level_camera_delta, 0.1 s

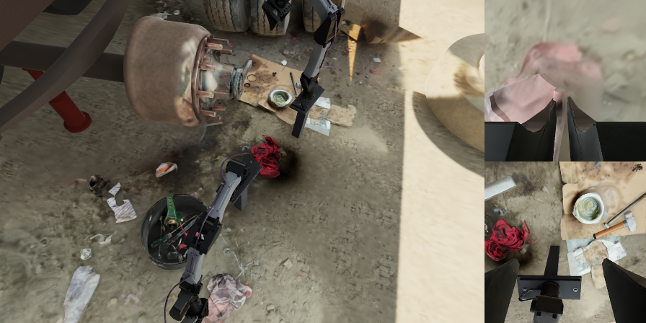R 165 745 1235, -37 89 27, 58 -1 82, 87. L -160 1337 9, 30 75 -59, -93 37 0, 10. Camera 1387, 0 86 51, 100 0 0

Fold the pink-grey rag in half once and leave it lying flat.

R500500500 L498525512509504498498
